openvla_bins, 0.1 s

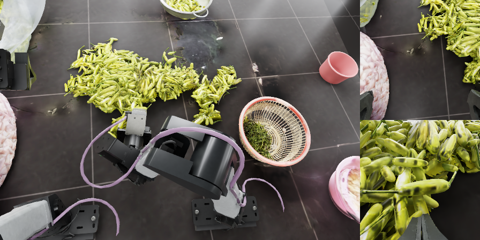R -142 -4 728, -2 -70 71, 98 11 13, 0. L -354 -88 445, -15 -4 99, 99 -3 15, 90. Camera 719, 13 -40 -91

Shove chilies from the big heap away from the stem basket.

121 119 131 128 128 128 0 128 128 128 128 128 128 255
